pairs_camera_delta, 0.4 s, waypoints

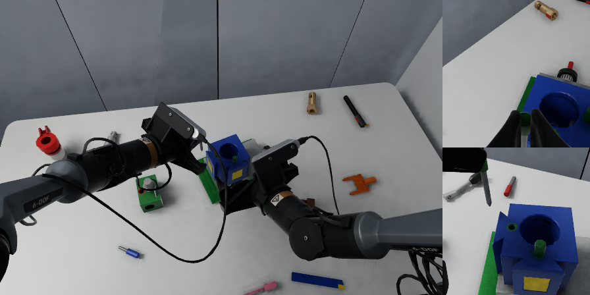R 42 49 633, -44 -37 82, 86 -42 28, 99. L -53 -23 651, 59 -25 77, 73 57 -38, 9. Camera 710, 0 -55 -83

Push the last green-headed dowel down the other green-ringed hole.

R: position x=+22 y=+16 z=-31 rotation rx=+2.4 ry=-1.9 rz=-1.2 grip=+1 | L: position x=+35 y=+4 z=-3 rotation rx=-0.7 ry=+2.0 rz=+5.2 grip=-9
